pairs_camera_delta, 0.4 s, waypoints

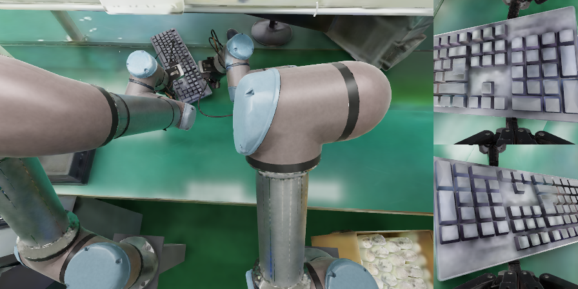R -39 -281 934, -36 3 93, -21 -98 -5, 0. L -186 -216 914, 8 3 100, 41 91 -6, 0. Camera 768, -3 -40 -91

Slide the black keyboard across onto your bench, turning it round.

R: position x=-3 y=+3 z=-5 rotation rx=-0.1 ry=-0.8 rz=-0.7 grip=-1 | L: position x=+7 y=+1 z=-6 rotation rx=+0.5 ry=+0.1 rz=-0.1
